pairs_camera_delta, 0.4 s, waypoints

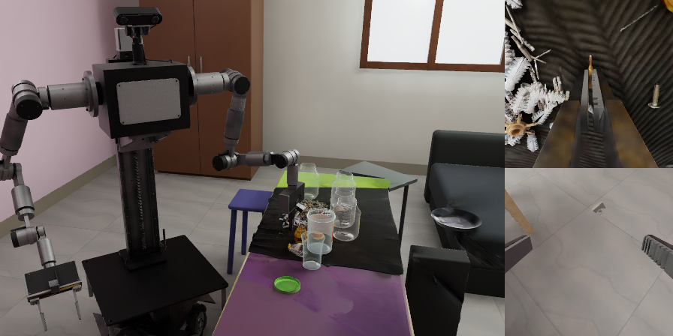R -582 470 1362, 40 82 -40, -86 19 -47, 92. L 159 242 1809, 1 94 34, -48 30 -82, 3. Base. Camera 860, 0 -94 -34

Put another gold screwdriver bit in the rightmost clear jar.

R: position x=+0 y=+0 z=+0 | L: position x=+3 y=-13 z=-4 rotation rx=+0.3 ry=-0.4 rz=+0.3 grip=-3 | base forward=+0 left=+0 turn_left=+0.0
